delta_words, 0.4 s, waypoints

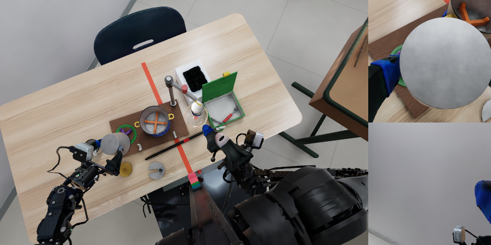R 70 455 68, -61 -41 68, -20 91 37, 92. L -241 613 48, 38 51 77, 92 -19 -33, 74. Camera 770, 0 98 20, 100 0 0

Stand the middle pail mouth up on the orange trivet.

R left 20 up 9 near 27 tipaway 9 ccw 19 tipright 11 open 1 L right 64 up 70 near 24 tipaway 6 ccw 3 tipright 27 close 22
